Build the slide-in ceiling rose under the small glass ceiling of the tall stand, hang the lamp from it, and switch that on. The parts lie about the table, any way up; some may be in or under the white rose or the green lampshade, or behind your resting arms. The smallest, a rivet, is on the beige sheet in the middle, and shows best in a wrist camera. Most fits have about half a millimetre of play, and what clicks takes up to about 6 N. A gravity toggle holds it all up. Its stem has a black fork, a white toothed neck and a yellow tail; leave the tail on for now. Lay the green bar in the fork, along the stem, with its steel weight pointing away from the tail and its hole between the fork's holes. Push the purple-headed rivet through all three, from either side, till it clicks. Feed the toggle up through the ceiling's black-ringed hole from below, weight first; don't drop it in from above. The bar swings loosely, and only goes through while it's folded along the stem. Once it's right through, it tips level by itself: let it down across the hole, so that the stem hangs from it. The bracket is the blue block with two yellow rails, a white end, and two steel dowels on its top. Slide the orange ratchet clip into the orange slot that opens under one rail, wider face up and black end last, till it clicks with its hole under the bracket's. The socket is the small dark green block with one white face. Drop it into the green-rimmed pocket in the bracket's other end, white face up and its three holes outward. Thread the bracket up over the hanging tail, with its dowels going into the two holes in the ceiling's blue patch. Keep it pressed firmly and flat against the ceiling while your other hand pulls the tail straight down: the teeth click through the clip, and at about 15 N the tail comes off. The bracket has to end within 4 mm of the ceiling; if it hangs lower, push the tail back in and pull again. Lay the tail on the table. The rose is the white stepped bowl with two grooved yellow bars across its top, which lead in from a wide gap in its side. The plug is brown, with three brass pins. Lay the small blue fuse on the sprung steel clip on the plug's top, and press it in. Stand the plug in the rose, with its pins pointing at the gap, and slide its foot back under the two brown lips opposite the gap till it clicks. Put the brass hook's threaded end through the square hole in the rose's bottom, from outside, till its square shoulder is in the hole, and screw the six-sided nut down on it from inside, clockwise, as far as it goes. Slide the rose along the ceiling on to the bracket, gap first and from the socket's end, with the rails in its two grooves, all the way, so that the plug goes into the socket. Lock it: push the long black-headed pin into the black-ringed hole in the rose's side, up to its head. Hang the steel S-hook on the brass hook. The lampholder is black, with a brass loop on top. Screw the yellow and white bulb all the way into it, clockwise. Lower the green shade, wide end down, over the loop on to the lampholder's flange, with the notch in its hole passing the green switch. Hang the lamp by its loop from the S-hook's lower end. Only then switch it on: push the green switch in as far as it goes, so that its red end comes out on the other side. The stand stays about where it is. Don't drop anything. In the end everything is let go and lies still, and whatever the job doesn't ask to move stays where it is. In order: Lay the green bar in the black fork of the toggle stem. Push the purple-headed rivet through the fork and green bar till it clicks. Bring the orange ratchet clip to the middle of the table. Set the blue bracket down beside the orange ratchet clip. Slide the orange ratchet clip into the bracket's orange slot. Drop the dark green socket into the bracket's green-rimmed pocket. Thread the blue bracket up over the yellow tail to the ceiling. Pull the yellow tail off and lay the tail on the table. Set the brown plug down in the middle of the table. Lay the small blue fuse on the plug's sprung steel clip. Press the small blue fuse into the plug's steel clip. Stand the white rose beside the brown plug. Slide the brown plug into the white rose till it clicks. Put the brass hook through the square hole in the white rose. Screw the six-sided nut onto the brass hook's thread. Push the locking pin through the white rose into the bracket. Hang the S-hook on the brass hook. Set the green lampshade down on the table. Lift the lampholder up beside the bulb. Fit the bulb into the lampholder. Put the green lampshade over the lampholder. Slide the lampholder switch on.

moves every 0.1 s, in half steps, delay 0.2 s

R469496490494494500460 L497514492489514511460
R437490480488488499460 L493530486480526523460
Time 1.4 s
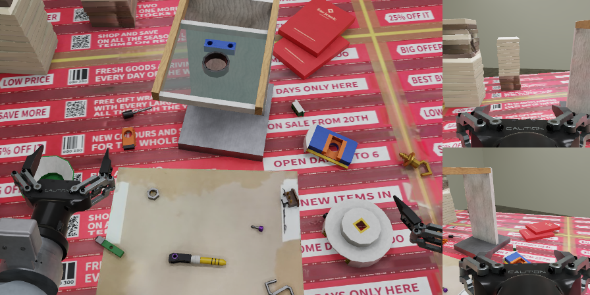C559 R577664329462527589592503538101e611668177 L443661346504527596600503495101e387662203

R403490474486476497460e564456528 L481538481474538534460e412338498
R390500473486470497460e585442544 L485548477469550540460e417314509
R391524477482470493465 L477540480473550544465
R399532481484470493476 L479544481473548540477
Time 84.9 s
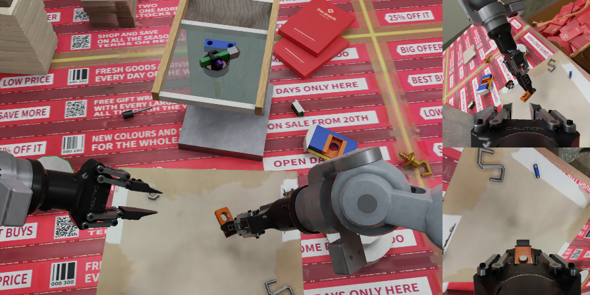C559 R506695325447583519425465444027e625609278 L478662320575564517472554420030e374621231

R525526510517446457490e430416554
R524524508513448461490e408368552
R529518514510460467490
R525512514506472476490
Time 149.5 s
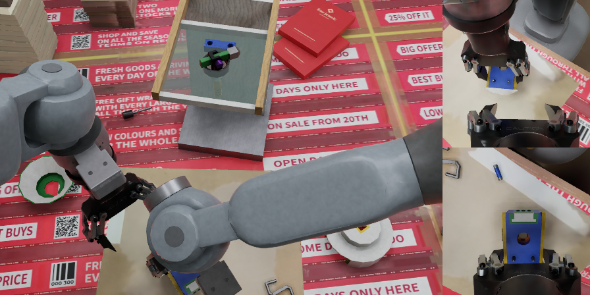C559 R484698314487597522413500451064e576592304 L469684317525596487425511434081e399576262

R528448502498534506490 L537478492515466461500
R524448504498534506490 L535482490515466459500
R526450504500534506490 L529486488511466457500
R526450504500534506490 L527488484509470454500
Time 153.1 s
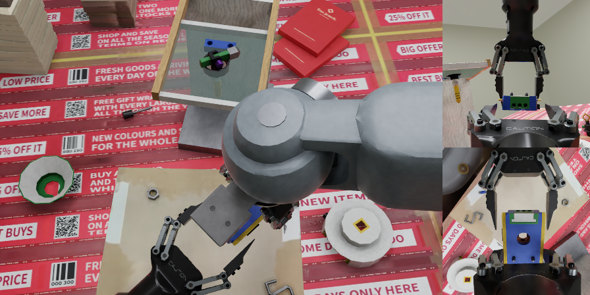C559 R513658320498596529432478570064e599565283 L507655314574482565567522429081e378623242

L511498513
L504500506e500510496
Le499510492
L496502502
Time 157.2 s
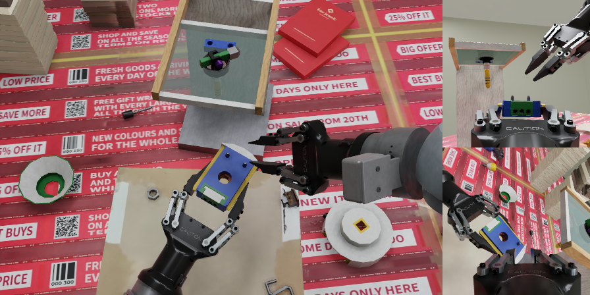C559 R512647335429556544503440580026e639595254 L503658334549479584587507451065e386639253

R513508545484506561500 L487502553498482496490
R513510543482502559500 L491498554500482496490
R515512545480498559500 L492496556500482496490
R511510545480494559500e481542553 L494496556500482496490
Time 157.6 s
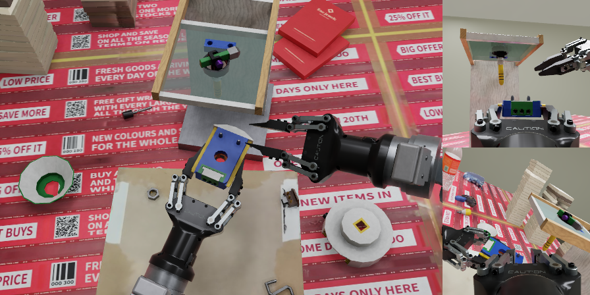C559 R512646342412523540528457586026e641604253 L501658344538477590592503462065e392645257

R513516547480492555500e472556562 L492488560502482496490e533530520
R513512549480490555500 L494488560502482496490e535530518
R511510543481486549500 L492488558502484498490
R511512541483486543500 L497486554502486498490
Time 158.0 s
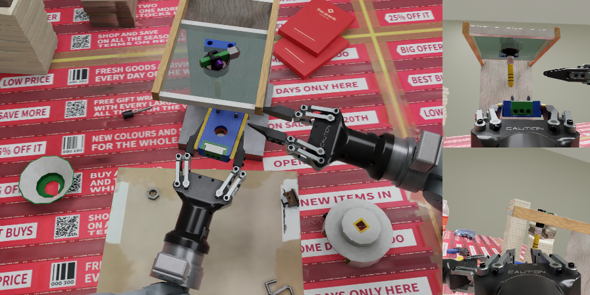C559 R513645349406488532534484593026e636613264 L501657355526476593596500473065e398649262

R510508535490490531500e468582530 L495488544500488498490
R506510524493492522500e479582511 L496488532500490498490
R509502517495498514500 L495494518e510512501
R503504508 L495498508e502510494
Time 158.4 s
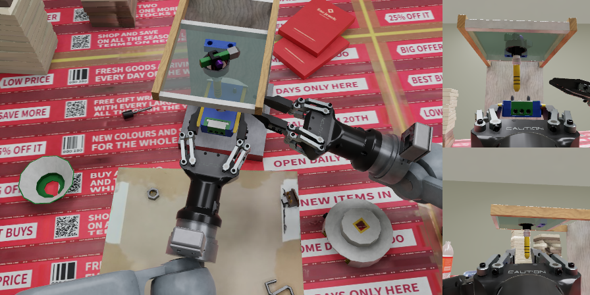C559 R514646354409467525527500596026e629624273 L501654363519475595598499480065e403652266

L496502504
L496500504
L496500504
L496502504
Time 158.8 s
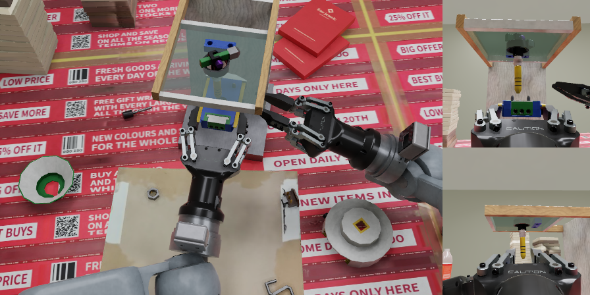C559 R514647355409466526527501596026e628628273 L501654363518475595598498481065e404653266

L496502504
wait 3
L496494500502500502490
L492486499
L494480500
L498478500
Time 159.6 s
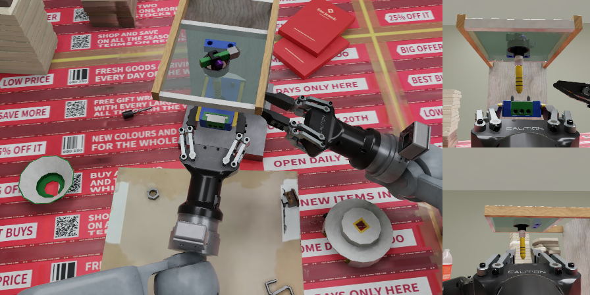C559 R514646355410466526527501596026e628628273 L500653364518474595598500481065e404653266

L500478498
L500478498e498504494
L500478498e498506494
L500480498
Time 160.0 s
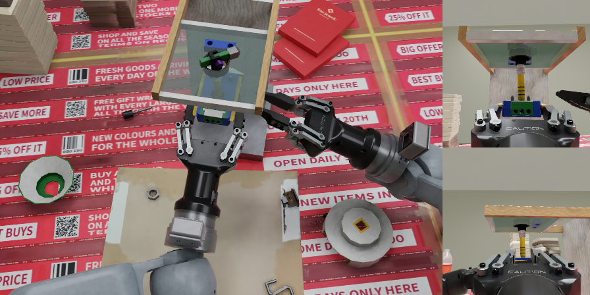C559 R514646355410466526527501596026e628628273 L500649364518474595598500481065e403651266

L500478500
L500474500
L498470500
L500470498
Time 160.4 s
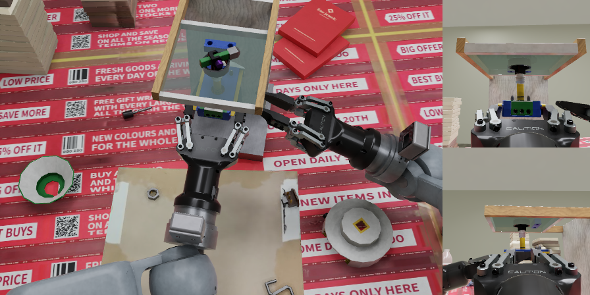C559 R514646355410466526527501596026e628628273 L500645364518474595598500481065e402651265

L500468498
L500470498
L498476498e498502496
L500484498e500506496
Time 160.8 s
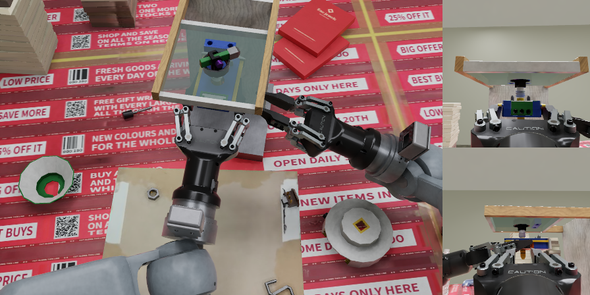C559 R514646355410466526527501596026e628628273 L500640364518474595598500481065e401649266

L498494498
hold
hold
hold
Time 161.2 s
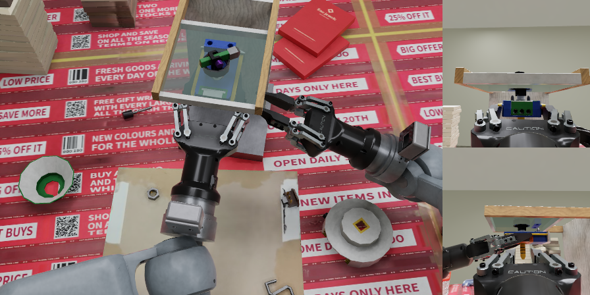C559 R514646355410466526527501596026e628628273 L499637363518474595598500481065e401649265

hold
R482500507
R463502512
R451502511e479536515
R455504513e479544509
R463500516502500502500
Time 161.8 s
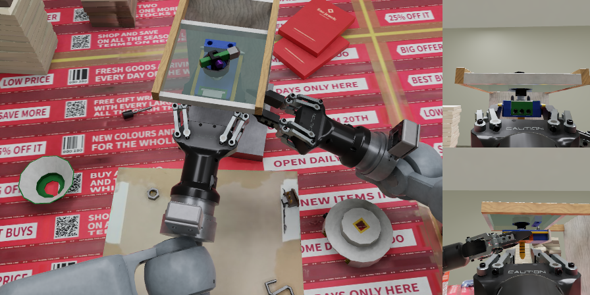C559 R509647357409466526527501596026e626630275 L499637363518474595598500481065e401649265

R463500514
R469496512
R473492508e490530497
R482492507e495534490
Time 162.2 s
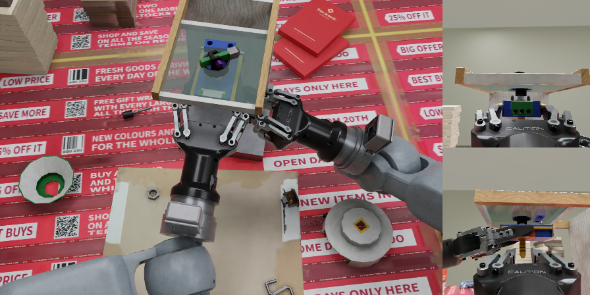C559 R501647360410465525526501596026e621637278 L499637363518474595598500481065e401649265

R490494505
R496500504
hold
hold
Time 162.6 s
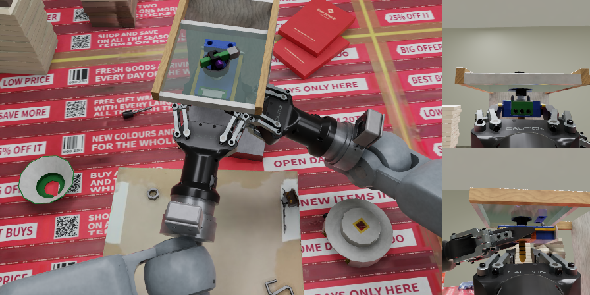C559 R498645361410465525526500596026e620640278 L499637363518474595598500481065e401649265

hold
R500500500500500498474
R500500500500500498474
R500498500500500500484
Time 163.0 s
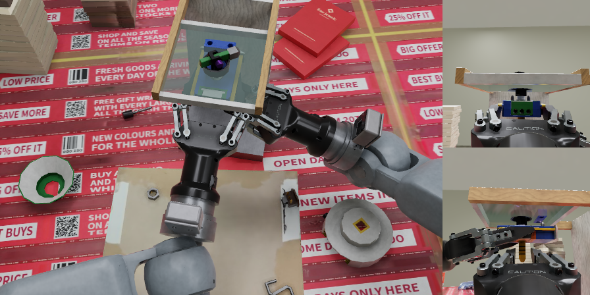C559 R498645361410465525527500596022e620640278 L499637363518474595598500481065e401649265

R500498500500500500491e500510494
R500498500500500500491e500510494
R500498498500500502491
hold
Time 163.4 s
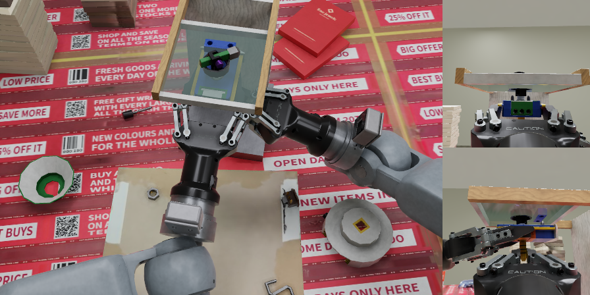C559 R498646361409466525527500596010e620641277 L499637363518474595598500481065e401649265

L500496500
R498500498 L500494500
L498490500
R498502498e501520488 L498490500
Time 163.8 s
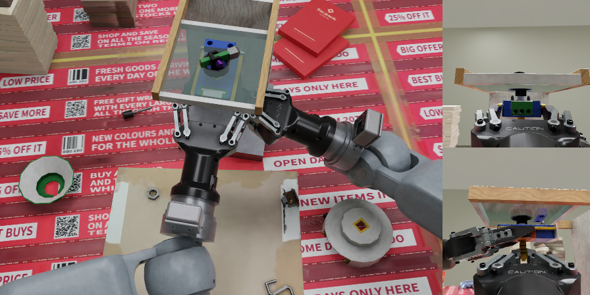C559 R498646361410465525527500596010e620642277 L499637363518474595598500481065e401649265

Re501520488 L500492500
L500496500
hold
hold
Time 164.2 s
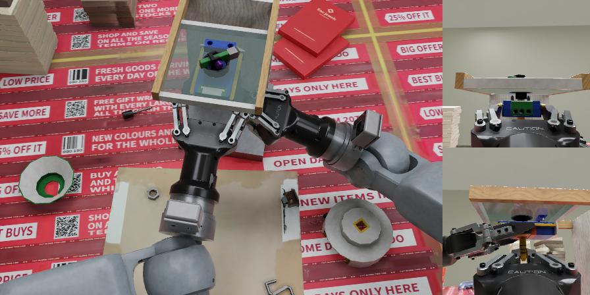C559 R498646361410465525527500596010e620644276 L499636363518474595598500481065e401649265

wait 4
L500494500
L500492500
L500490500
L500488500
L500486500
L500484500
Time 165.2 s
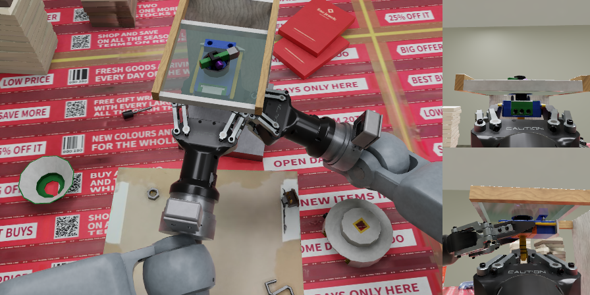C559 R498646360410465525527500596010e620644276 L499635363518475595598500481065e401648265

L500488500
L500488500
L500488500
L500488500
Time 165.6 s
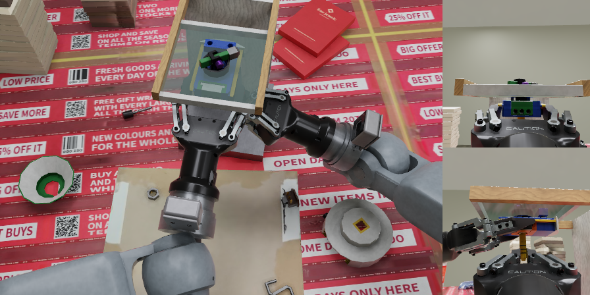C559 R498646360410465525527500596010e620644276 L499634363518475595598500481065e400648266

L500488500
L500488500
L500488500
L500490500
L500492500
L500492500
L500492500
L500492500
L500492500
L500492500
L500492500
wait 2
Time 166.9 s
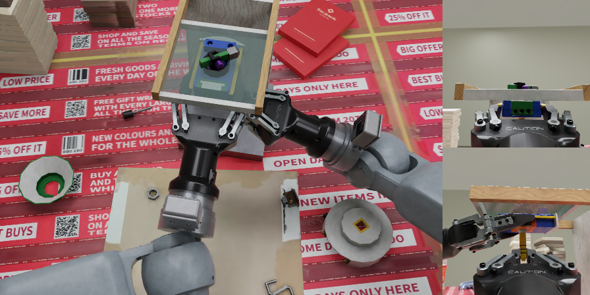C559 R498646360410465525526500596010e620644276 L499633363518474595598500481065e400648266

L500498500502500500490
R500502500 L500494498504500498490
R500506500498500498491 L502490498
R500510498 L502486498
R500514498e499522486 L502486498504500500490
R498518498498500496491e499528486 L502484498
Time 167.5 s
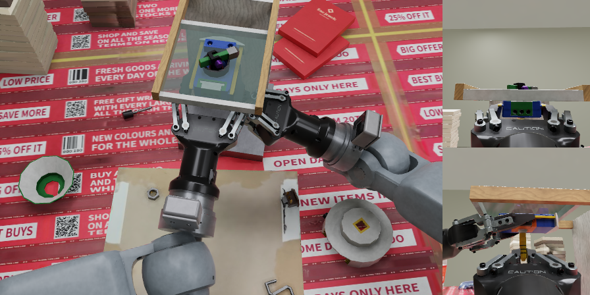C559 R498646360410465525526500596010e620645275 L499633363518474595598499481065e400648266

R498522498 L502484498
R498528496494500496491 L502484498
R498530496494498494491 L502484498
R496534496494498494491 L502484498
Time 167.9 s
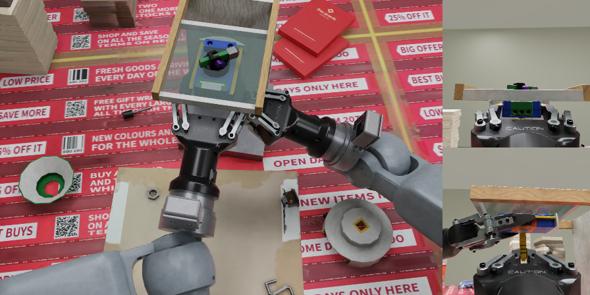C559 R498646360410466525527500596010e619647274 L499633363518474595598500481065e400648266

R498530496496498494491e497516492 L502484498
R500504498e497516492 L502484498
R502486504 L502484498
R500490502 L502486498
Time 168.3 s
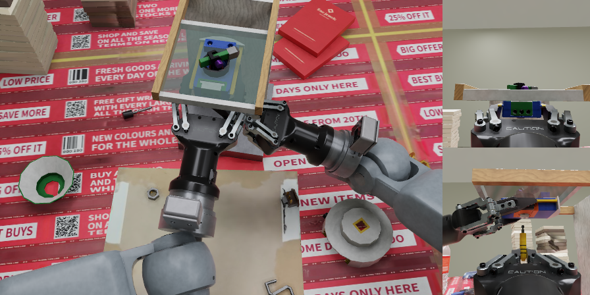C559 R497652359408470525526502597010e619649273 L499633363518474595598500481065e400648266

R498490502 L502486498
R498490502 L502486498
R500490502 L502486498
R500490502 L502486498
R500490502 L502486498
R500490502 L502486498
R500490502 L502486498
R500490502 L502486498
R500492500 L502486498
R500494500 L502486498
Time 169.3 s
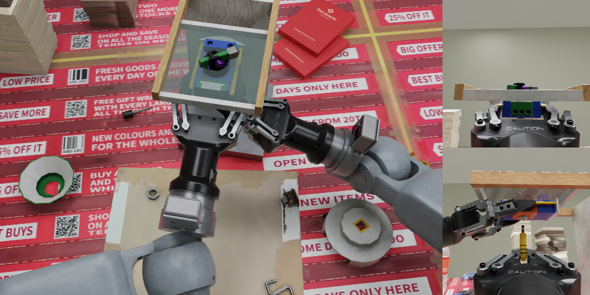C559 R497651360408470525526502597010e619650273 L499633363518474595598500482065e401648266

R500496500 L502486498
R500496500 L502486498
R500496500 L502486498
L500486498
L502486498
R500510502502502504491 L500496498
R502524504504502506491 L500504500500500500490
R502532504 L500508500
R506524506500502502491e487530491 L500510500
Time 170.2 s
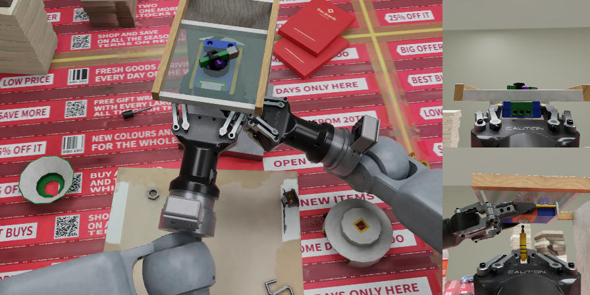C559 R497651360409467525526500597010e618651273 L499632363518473595598500482065e401648266

R504512502e491526489 L500510500
R502508500 L500510500
R502504500 L500510500
R500504500 L500510500
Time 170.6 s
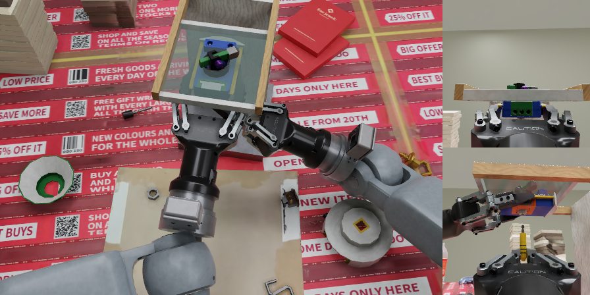C559 R498654360410465525527500596010e616655272 L499632363518473595598500482065e401648266

R500506500 L500510500
R500506500 L500508500
R500504500 L500508500
R500504500 L500508500
R500504500 L500508500
R500504500 L500508500
R500504500 L500508500
R500504500 L500508500
L500508500
L500506500
L500506500
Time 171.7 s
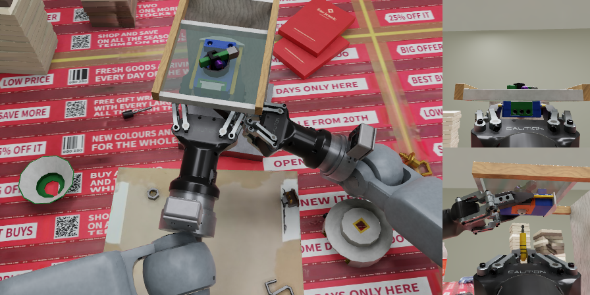C559 R498655360410466525527500596010e616655272 L499632363518472594598500481065e401648266

L500506500
L500506500498500500516
L500508500498500500516
L500510500498500502513
L502512500
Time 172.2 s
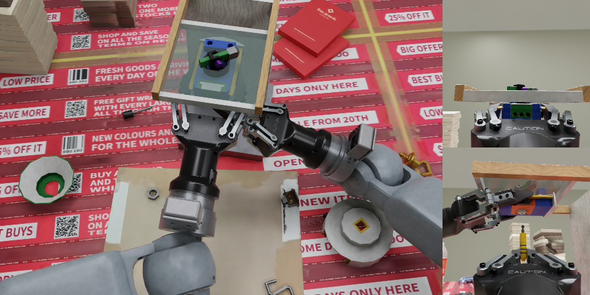C559 R498655360410466525527500596010e616655272 L499632363518472594598499482076e401648266

L500534500
L500554498
L497566482494500502500
L492564467494498502500
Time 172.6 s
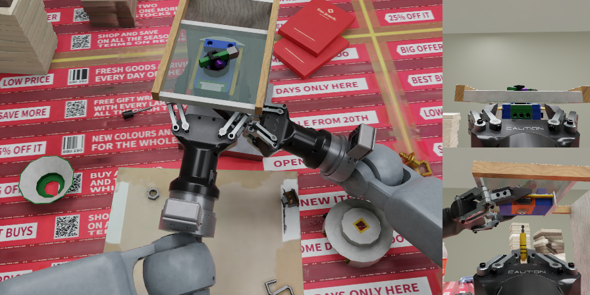C559 R498655360410466525527500596010e616655272 L499634363518471594598499481079e401649265

L494544476
L499532492494500502500
L498520500
L498520502
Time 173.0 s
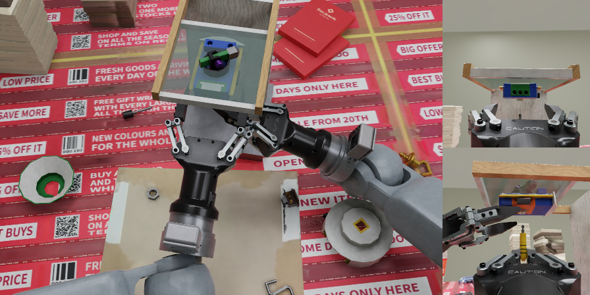C559 R498655360410466525527500596010e616655272 L499639358517471594598499481080e400652263

L498520502
L498520502e499508492
L498520502e499508492
L498522502
L498520502
L498520500
